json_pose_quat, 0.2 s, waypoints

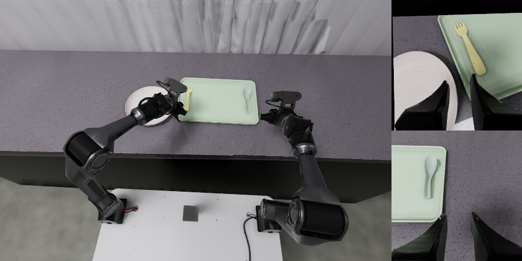R 341 -317 126, 70 -3 -71, -3 -100 0, 31. L 400 88 82, 63 -6 -78, -38 -89 -23, 33. Camera -151 -37 800, 51 3 -86, 5 -100 -1
{"right": {"position": [0.341, -0.317, 0.126], "rotation": [0.008, 0.924, -0.014, 0.381], "gripper": 0.031}, "left": {"position": [0.400, 0.088, 0.082], "rotation": [0.046, -0.915, 0.226, -0.332], "gripper": 0.033}}

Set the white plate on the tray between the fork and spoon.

{"right": {"gripper": 0.032}, "left": {"position": [0.361, 0.110, 0.075], "rotation": [0.082, -0.876, 0.364, -0.305], "gripper": 0.034}}
